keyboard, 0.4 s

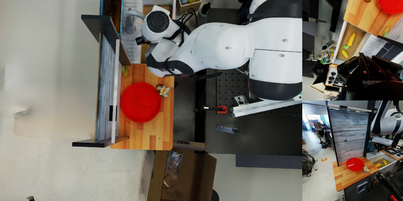R -6 1155 367, -8 98 16, -92 -1 -40, 4. Camera 1275, 0 100 9, 100 0 0

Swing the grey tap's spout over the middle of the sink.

> d4 r5 w17 q2 x4
